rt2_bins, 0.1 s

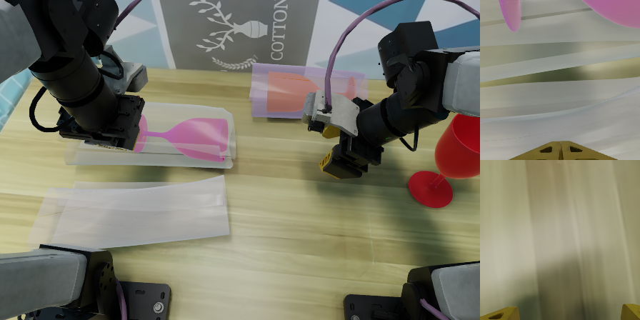R 252 -112 83, 18 51 -84, 98 -15 11, 54. L 204 207 146, 12 -4 -99, -11 -99 2, 0. Camera -82 1 551, 54 6 -84, 6 -100 -3

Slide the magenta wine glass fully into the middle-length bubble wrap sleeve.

0 128 118 135 114 129 130 66 126 123 127 128 128 126 255
